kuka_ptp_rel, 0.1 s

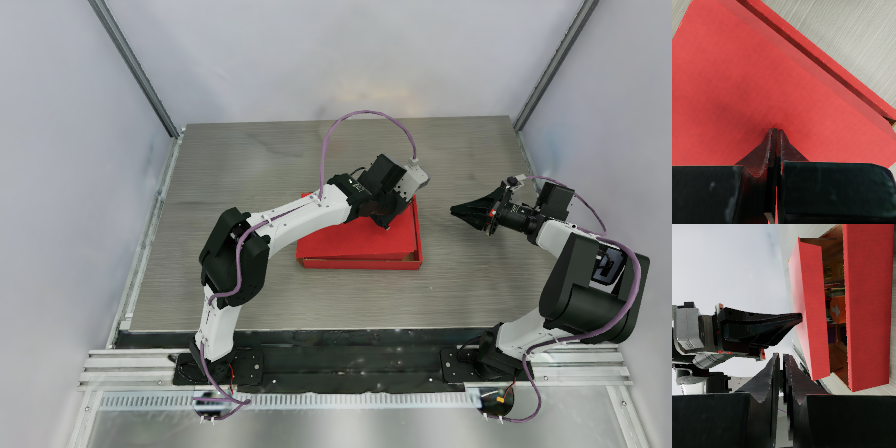R joints -25 90 43 0 -73 45, 328 -264 150, 57 79 -21, -14 -16 -98, 1. L joints -51 118 98 -30 3 4, 335 -106 111, 37 -54 -76, -82 -57 1, 0. Camera -112 24 853, 50 1 -87, -1 -100 -2

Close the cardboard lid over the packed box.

R: GRIP(0.6)
L: PTP_REL {A1 0.00, A2 0.08, A3 -0.13, A4 0.20, A5 0.00, A6 0.00}
